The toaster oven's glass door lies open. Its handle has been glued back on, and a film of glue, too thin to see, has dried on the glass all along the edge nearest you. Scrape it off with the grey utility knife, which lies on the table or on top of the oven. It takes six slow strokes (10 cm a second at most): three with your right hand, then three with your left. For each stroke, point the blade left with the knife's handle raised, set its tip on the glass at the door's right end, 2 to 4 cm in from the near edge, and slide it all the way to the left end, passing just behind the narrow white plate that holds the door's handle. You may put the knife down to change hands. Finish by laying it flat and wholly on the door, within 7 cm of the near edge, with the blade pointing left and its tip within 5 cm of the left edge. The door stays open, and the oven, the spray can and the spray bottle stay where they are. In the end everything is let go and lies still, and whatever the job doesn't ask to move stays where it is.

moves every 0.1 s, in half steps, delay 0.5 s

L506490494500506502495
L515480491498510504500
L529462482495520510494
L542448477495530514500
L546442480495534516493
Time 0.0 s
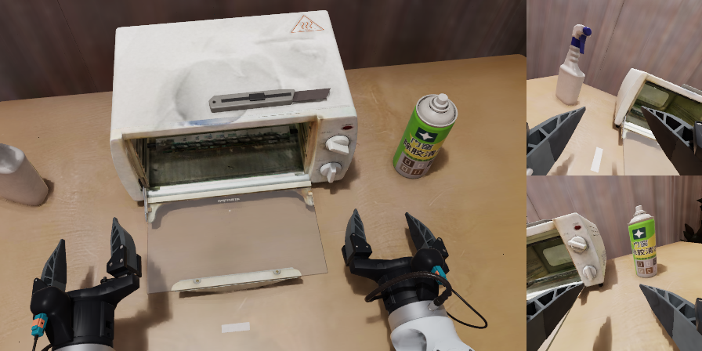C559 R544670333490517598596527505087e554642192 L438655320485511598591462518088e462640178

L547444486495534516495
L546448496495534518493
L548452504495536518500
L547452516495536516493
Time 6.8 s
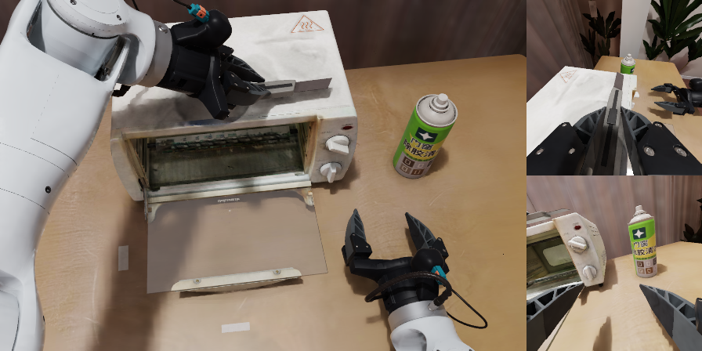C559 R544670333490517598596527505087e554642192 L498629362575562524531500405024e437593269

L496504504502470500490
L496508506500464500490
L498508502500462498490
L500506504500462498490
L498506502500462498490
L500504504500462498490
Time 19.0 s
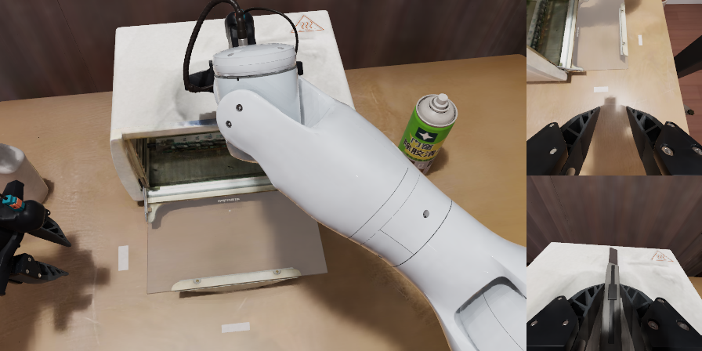C559 R490630374489562578599500515023e555607274 L427661313541591503509500400043e392575237

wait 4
R505498488498494498490
R512496477498488496490
R527494458496482496490
R535494443492476493490
R530492454494480494490e573484496
R528492454496480494490e576472498
R534490445497474492490
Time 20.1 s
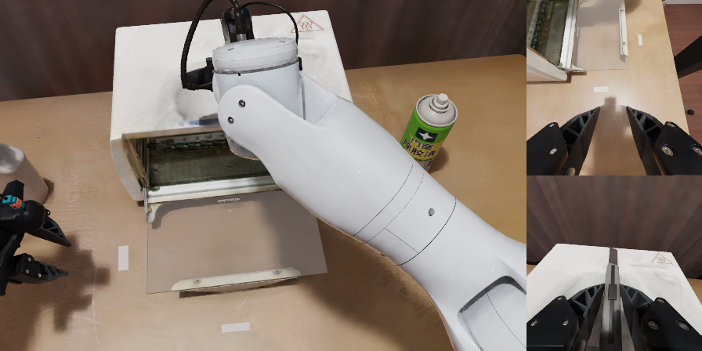C559 R490628372486562577598499519023e558607274 L427661313541591503509500400043e392575237

R532490448497476492490
R532492448494478494490
R531492440492474493490e575456486
R532492450494478494490e573446488
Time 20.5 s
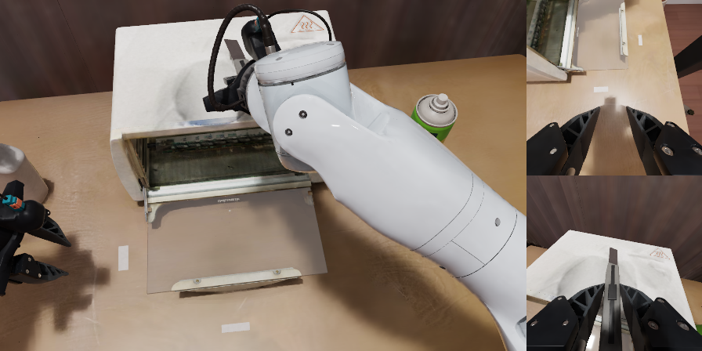C559 R496627361476567571594496535023e571607272 L427661313541591503509500400043e392575237

R536488453497478490490
R535490441495474492490
R532490448494478494490
R538494451495476492490e560420475
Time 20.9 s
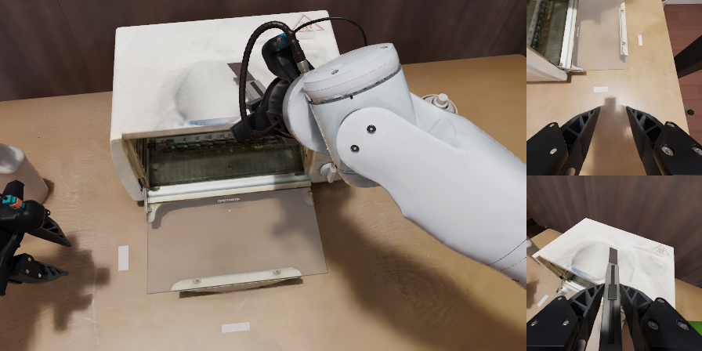C559 R501625349467571562585494553023e584602269 L427661313541591503509500400043e392575237

R539496443493472489490
R539494463497482490490
R537504465497478492490
R544516455493468491490
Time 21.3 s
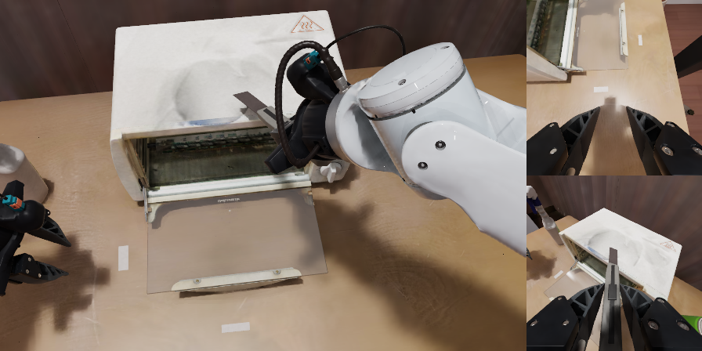C559 R508623336460576551573492568023e599589264 L427661313541591503509500400043e392575237

R557528462491466487490
R557536470491466487490
R553548484491468489490e514464481
R555554494493470489490e507468491
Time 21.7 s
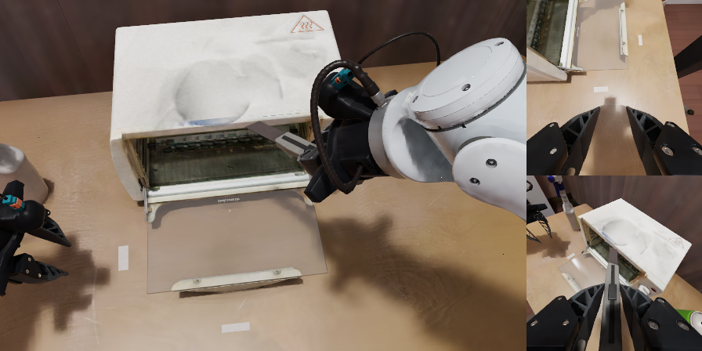C559 R514623326455580539557492582023e607578259 L427661313541591503509500400043e392575237

R542540499495480492490
R538542505494482494490
R540552507492476493490
R540554505493480491490
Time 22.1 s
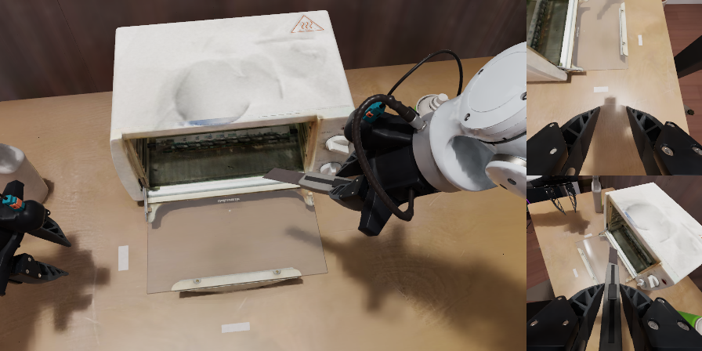C559 R522630321453585524536493593023e611573255 L427661313541591503509500400043e392575237

R538554507495480492490
R540558505493474491490
R540556503493480491490
R528550502494486494490
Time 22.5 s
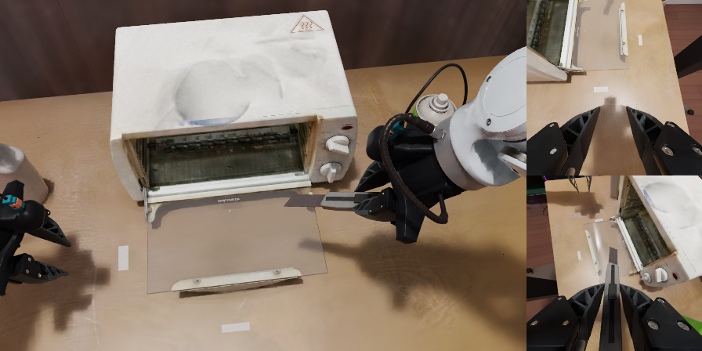C559 R530639321454588512518496598023e611570255 L427661313541591503509500400043e392575237

R520546500494488496490
R516542499494490496490
R514536499496492496490
R512528499498492498490
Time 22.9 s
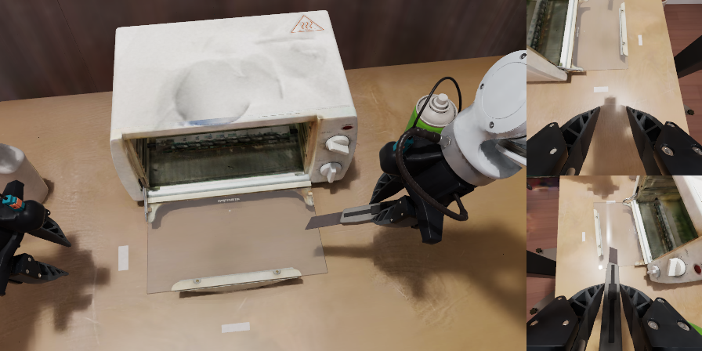C559 R538649322458591502503498600023e608570258 L427661313541591503509500400043e392575237

R510520497
R506518496
R504518498498498498490
R504520498
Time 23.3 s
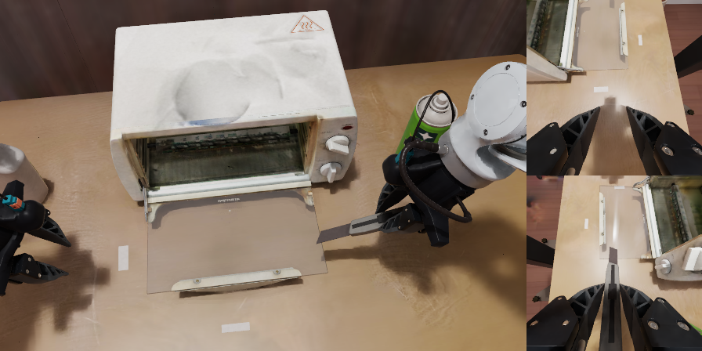C559 R540656323460592497495501600023e606572261 L427661313541591503509500400043e392575237

R504520498
R504520498498498500490
R504514498
R504508498
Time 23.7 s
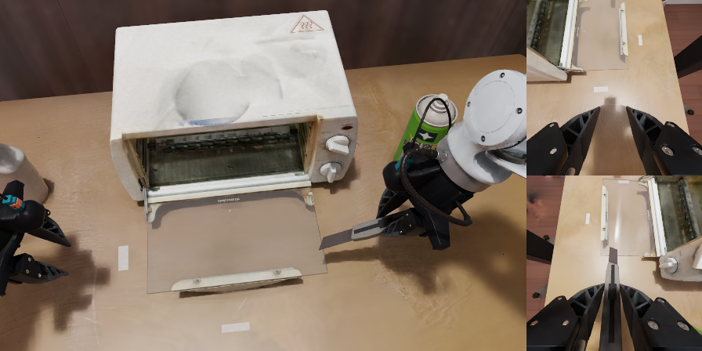C559 R541659323461592496492501600023e605573262 L427661313541591503509500400043e392575237

R504504498
R504504498
R504504496
R504504496
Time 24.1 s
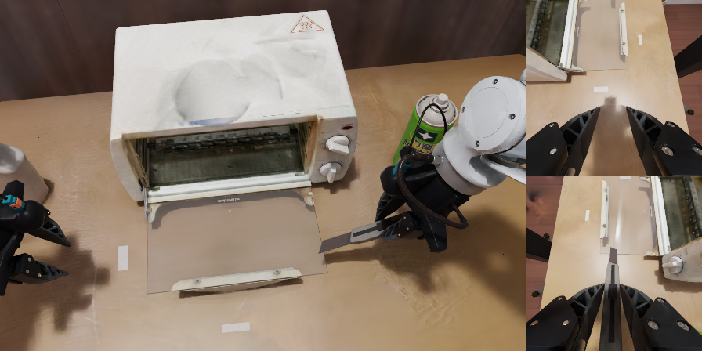C559 R541662323461592495491502600023e604574263 L427661313541591503509500400043e392575237

R502504498
hold
hold
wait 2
R498508500
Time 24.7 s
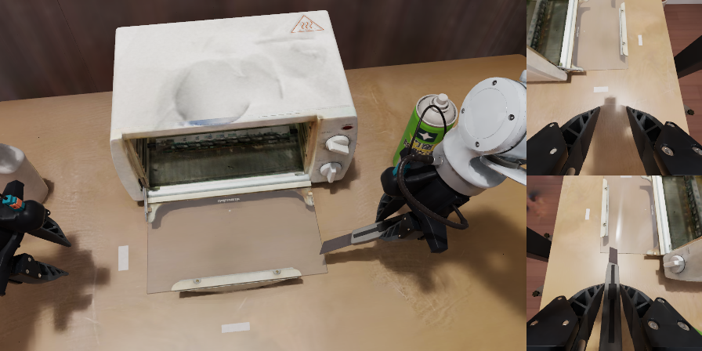C559 R541662322461592495491502600023e604574263 L427661313541591503509500400043e392575237

R498516502
R496522502500498498490
R496524504
R488514501
R482506501
R470502498
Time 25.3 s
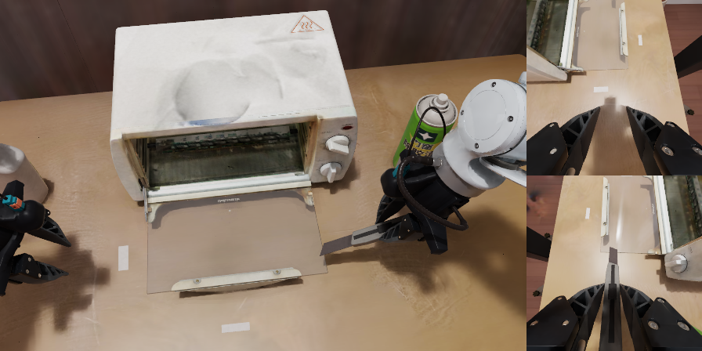C559 R541664322461592494491502600023e604575263 L427661313541591503509500400043e392575237

R462502495
R458500495
R456498497
R456498497
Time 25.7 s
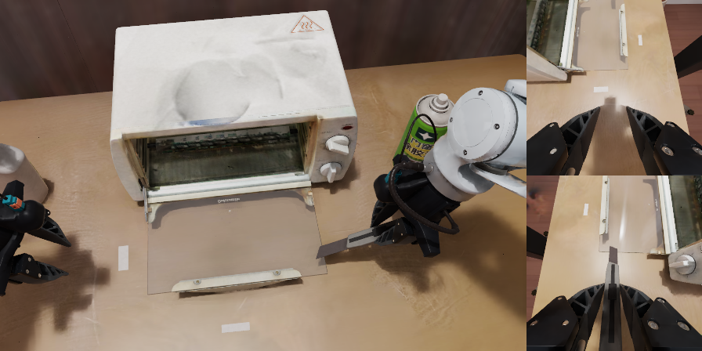C559 R540667323462592494490502599023e602576265 L427661313541591503509500400043e392575237

R456500495
R458500495
R458498495
R456498497
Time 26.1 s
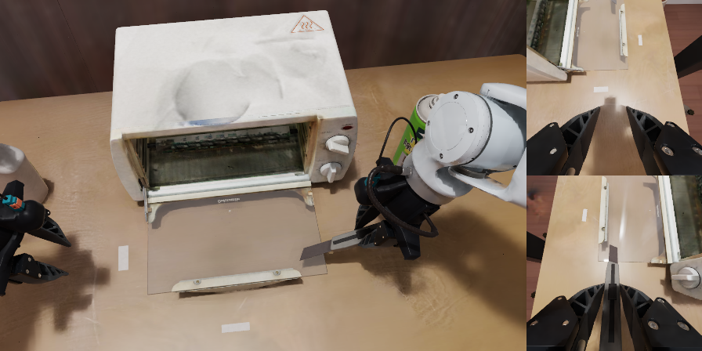C559 R532667322463593494490502599023e599576267 L427661313541591503509500400043e392575237

R456498497
R456500497e483516511
R458500497e483518509
R456500495
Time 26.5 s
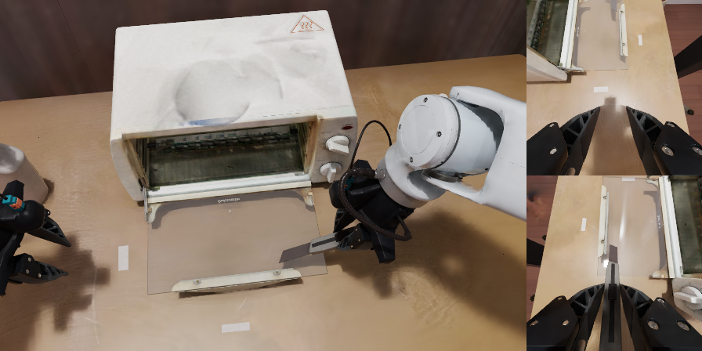C559 R525668321463593494490502599023e596577270 L427661313541591503509500400043e392575237

R460498497
R460498497
R458500497
R458500497
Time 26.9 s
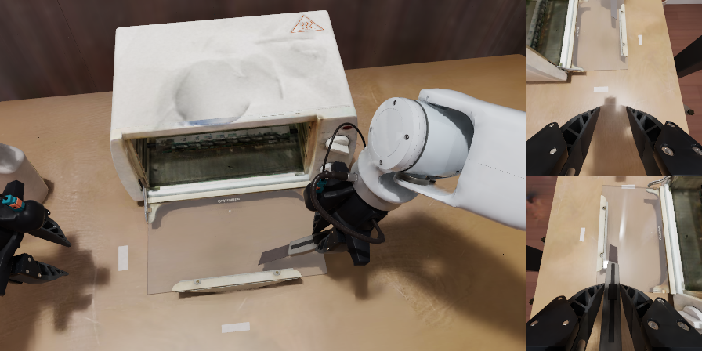C559 R516668320462592494490503599023e592579272 L427661313541591503509500400043e392575237

R458498497
R460498499
R458500499
R458500497
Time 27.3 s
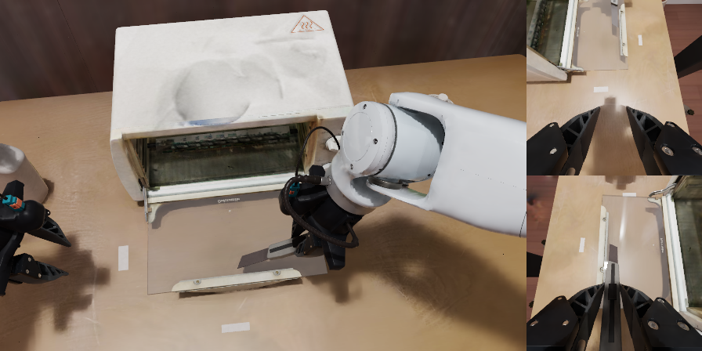C559 R508668319462592494490502599023e588580274 L427661313541591503509500400043e392575237

R458498497
R460498497
R460500497
R458500497
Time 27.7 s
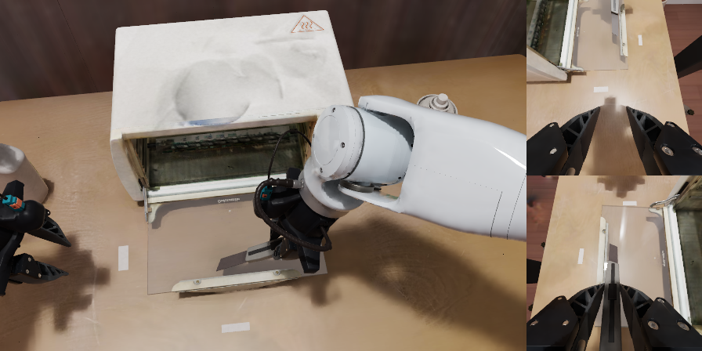C559 R501668319462593494490502599023e583582276 L427661313541591503509500400043e392575237

R458500497
R458498497
R460498497
R460498497
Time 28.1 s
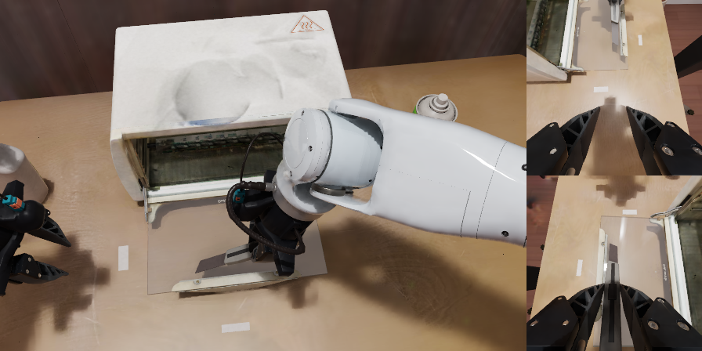C559 R493668318462592494490502599023e577583278 L427661313541591503509500400043e392575237

R458500497
R464500497
R472500498
R486486501
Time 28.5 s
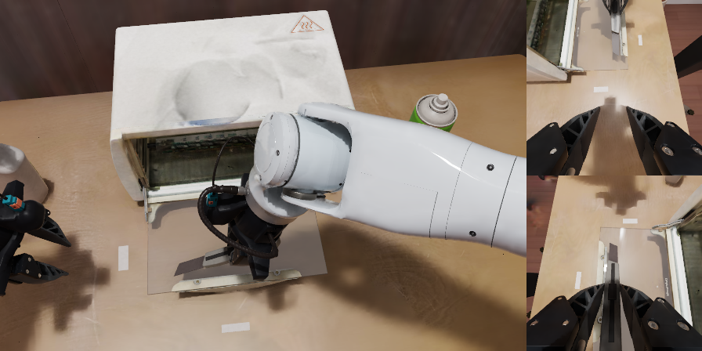C559 R485668317462592494490502599023e571584280 L427661313541591503509500400043e392575237

R494472502
R500462504
R504462504
R504476504
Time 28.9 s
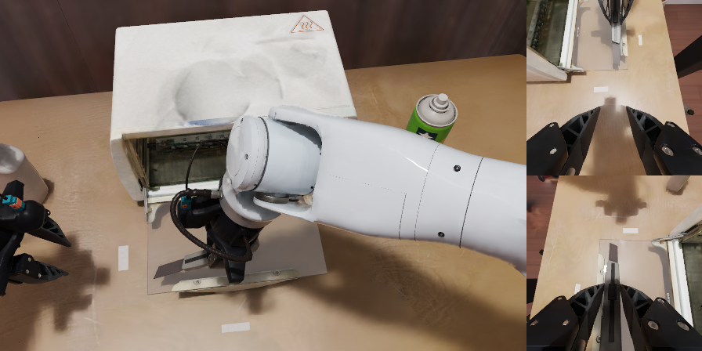C559 R478668316462592494490502599023e567584281 L427661313541591503509500400043e392575237

R500490502
hold
hold
hold
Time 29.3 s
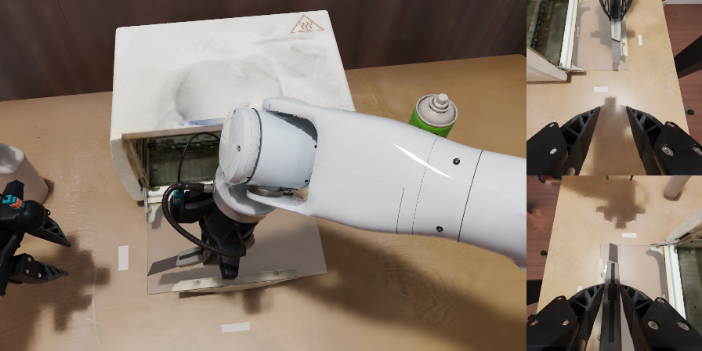C559 R478663316463593494490502599023e566583281 L427661313541591503509500400043e392575237

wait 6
R518498503
R534498505
R556500506500500496490
R570502506
R570500508
R572500508502500496490
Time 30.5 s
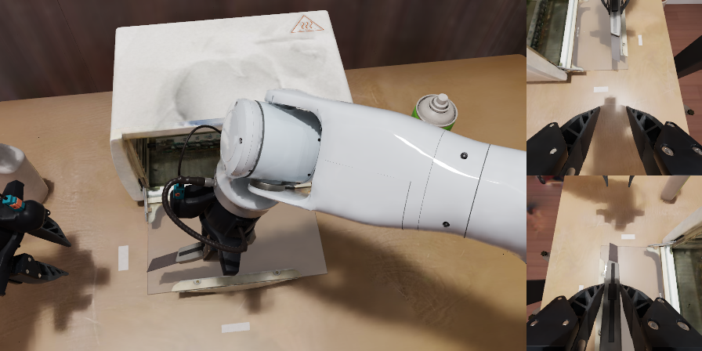C559 R479661316462592494490502599023e569581281 L427661313541591503509500400043e392575237

R572500508
R572500508500500496490
R574502508
R574500508500500496490
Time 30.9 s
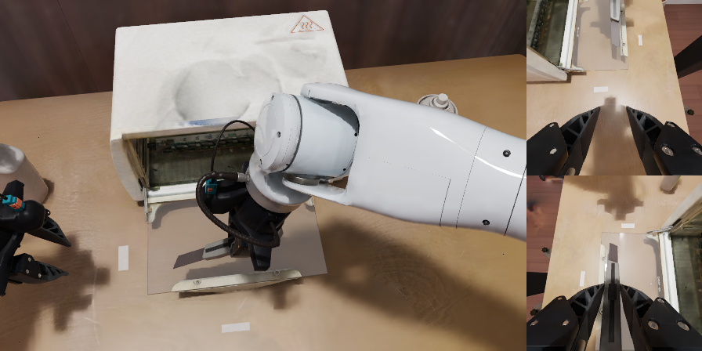C559 R491661318463593494490503600023e576579279 L427661313541591503509500400043e392575237

R576500508500500494490
R574500508
R574500506500500496490
R574502506
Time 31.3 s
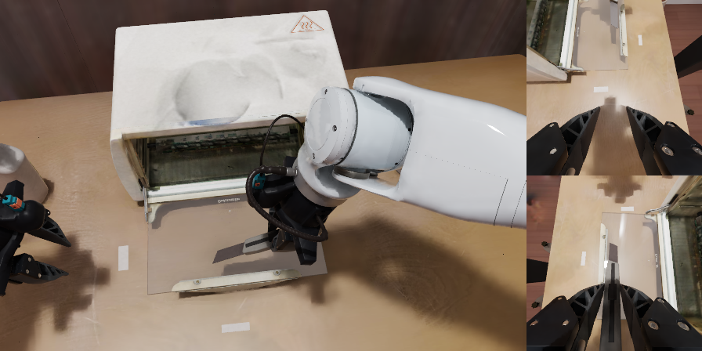C559 R505661319465594495490502599023e585577275 L427661313541591503509500400043e392575237

R572500508500500496490
R576500508
R574500508502500496490e532504474
R566514507e526512480
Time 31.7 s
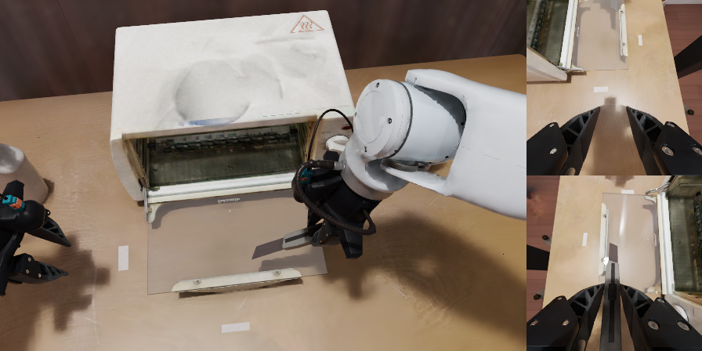C559 R520661321468595495490502600023e593575271 L427661313541591503509500400043e392575237

R550528504500500498490
R530536498
R512534497
R494522498
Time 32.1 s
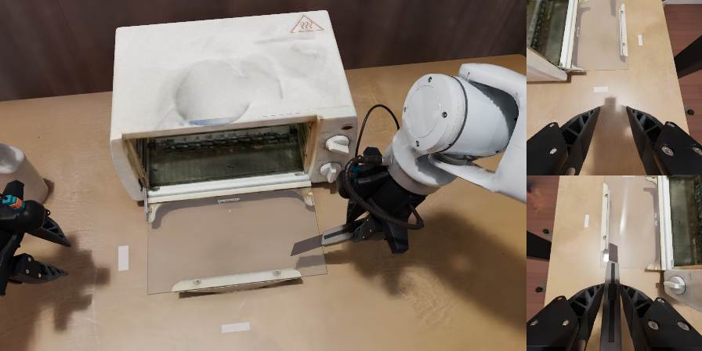C559 R535660322471596496490501599023e599574267 L427661313541591503509500400043e392575237

R484510497
R472504496
R462504495
R458504495
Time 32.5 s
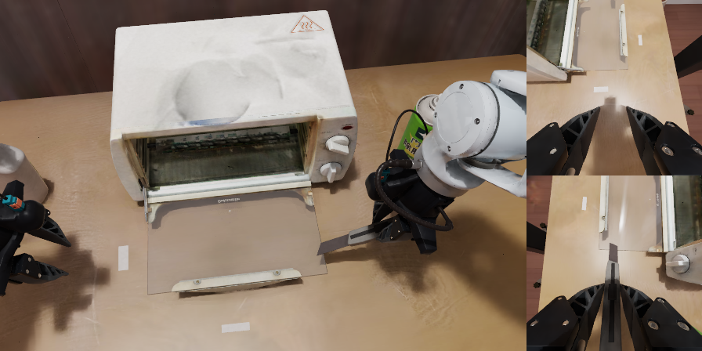C559 R541665323471596496490501600023e601575265 L427661313541591503509500400043e392575237

R458504495
R458504495
R458504493
R460502493
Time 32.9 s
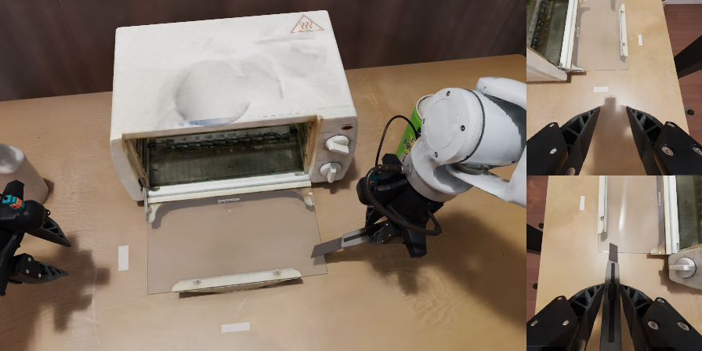C559 R536666322472596496490501600023e599576267 L427661313541591503509500400043e392575237

R458502493
R458504495e479518512
R458504495e479520512
R458504493
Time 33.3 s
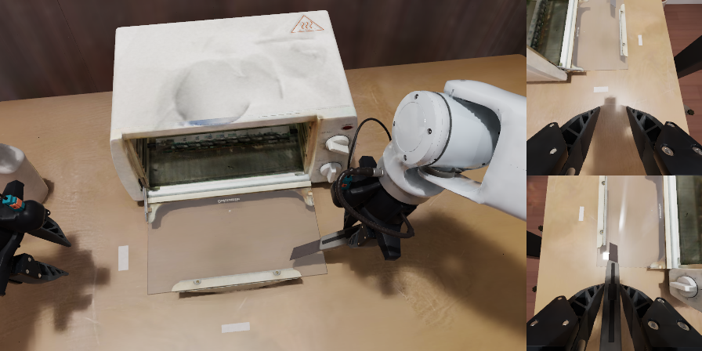C559 R528667322472596496490501600023e596577269 L427661313541591503509500400043e392575237

R460504495
R460504495
R460504495
R460504495
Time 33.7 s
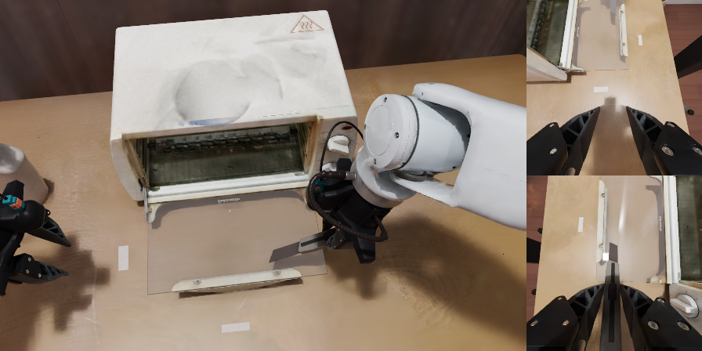C559 R520667321472596496490501600023e592579272 L427661313541591503509500400043e392575237

R460504497
R460504497
R460504495
R460504495
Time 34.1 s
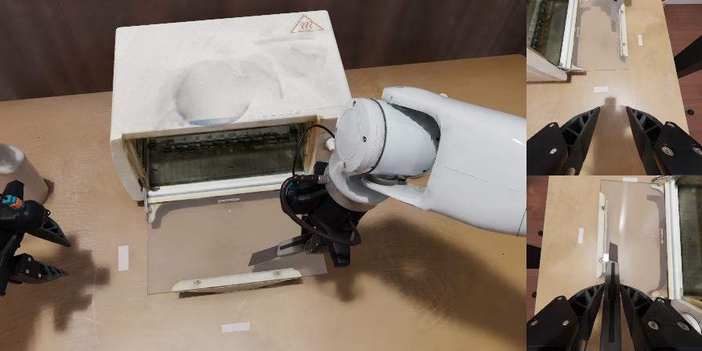C559 R512667320472596496490501599023e587581274 L427661313541591503509500400043e392575237

R460504495
R460504495
R460504495
R460504495
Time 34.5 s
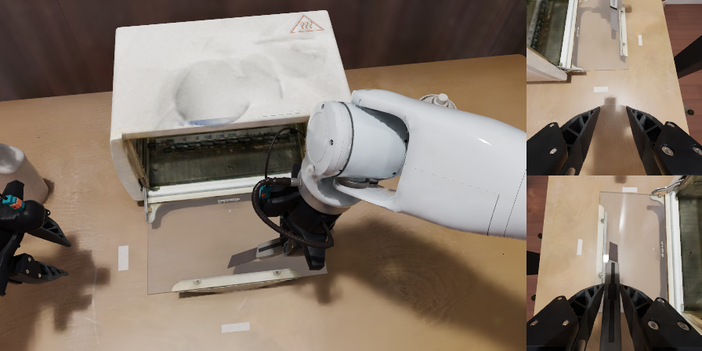C559 R505667319472596496490501599023e582582276 L427661313541591503509500400043e392575237

R460504497
R460504497
R460504495
R460502495
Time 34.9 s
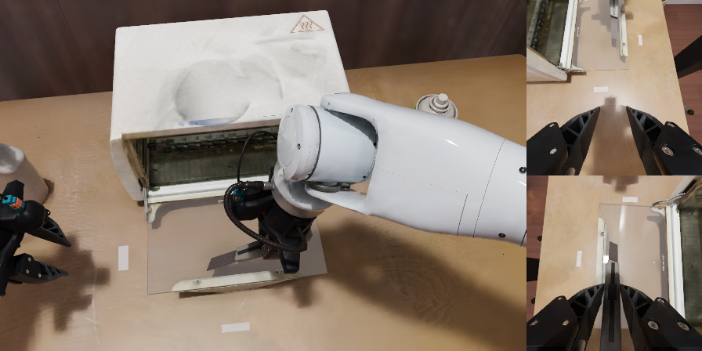C559 R497667318472596496490501599023e577583278 L427661313541591503509500400043e392575237

R460502495
R458504497
R458504495
R466504495
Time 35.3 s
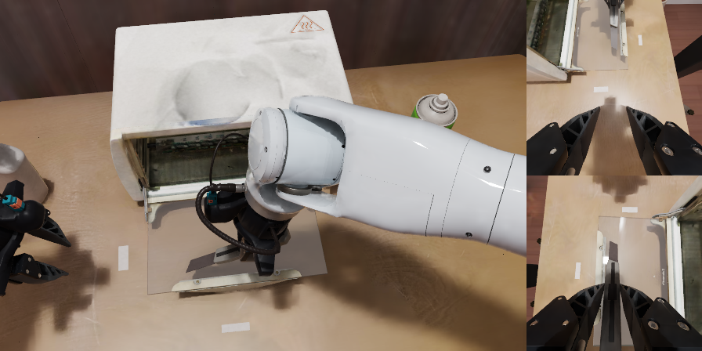C559 R489667318472596496490501599023e570584280 L427661313541591503509500400043e392575237

R474504496e474492504
R486490499e486480505
R498474504
R504468504
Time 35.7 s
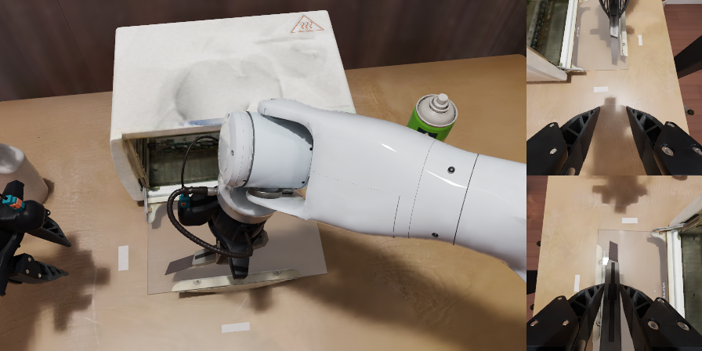C559 R481667317472596496490501599023e564585281 L427661313541591503509500400043e392575237

R506470500
R504482500
R502494502
hold
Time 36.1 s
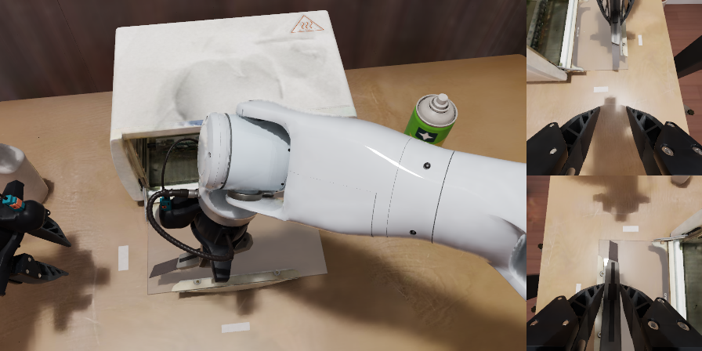C559 R477665317472596496490502599023e561583282 L427661313541591503509500400043e392575237

hold
R518500501
R536500503
R558500507500500498490
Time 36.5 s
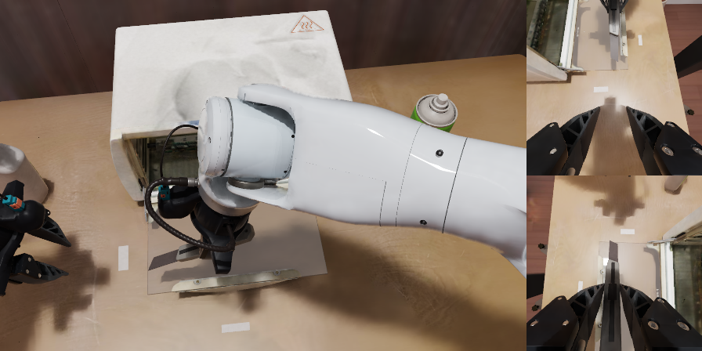C559 R478661317472596496490501599023e563580282 L427661313541591503509500400043e392575237

R570502508
R572502508500500496490
R572500508
R572500508
R576500508
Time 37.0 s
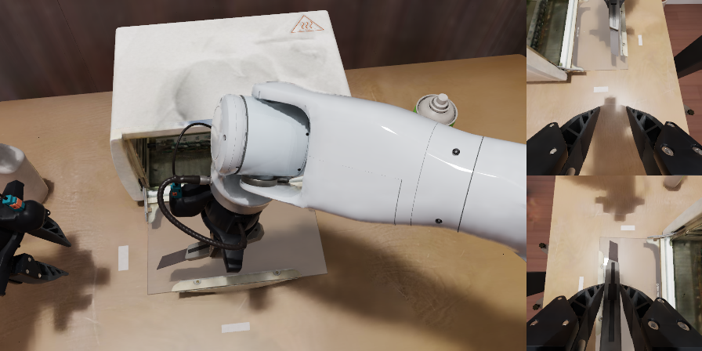C559 R484661317472596495490502599023e567579281 L427661313541591503509500400043e392575237

R576502506500500496490
R576500508
R576500508
R576500508
